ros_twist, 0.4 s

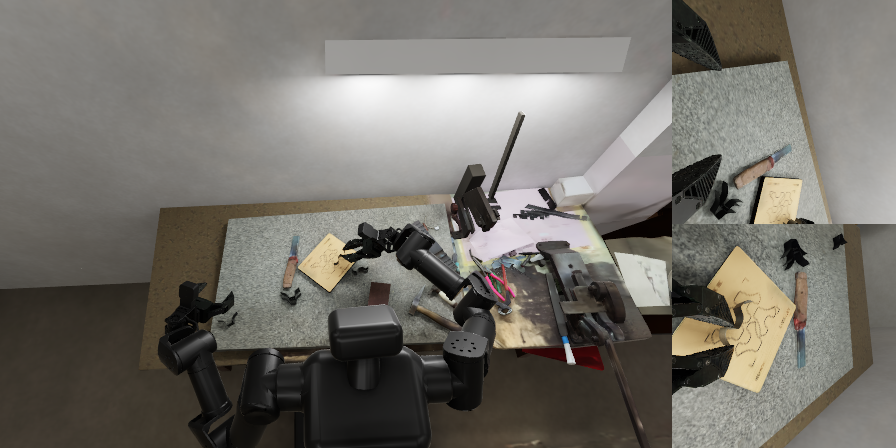R 524 7 64, 15 73 -67, 98 -20 0, 24. L 376 445 171, 75 -29 -59, -37 -93 -1, 95. Camera -100 46 1393, 50 -1 -87, -5 -100 -2

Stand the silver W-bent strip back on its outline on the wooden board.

right_twist: {linear: {x: 0.003, y: -0.006, z: -0.006}, angular: {x: 0.00, y: 0.01, z: -0.01}}
right_gripper: {position: 0.000}
left_twist: {linear: {x: 0.000, y: 0.000, z: 0.000}, angular: {x: 0.00, y: 0.00, z: 0.00}}
left_gripper: {position: 0.095}
